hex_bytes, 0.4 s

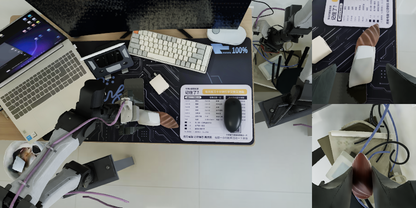R 371 1208 428, -42 90 12, 37 6 93, 27. L -149 857 88, 87 49 3, 3 0 -100, 80. Camera 1724, -11 98 14, 99 12 0

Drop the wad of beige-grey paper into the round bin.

8A08925417348D66B7BA282D83187C85D8DC9B2138
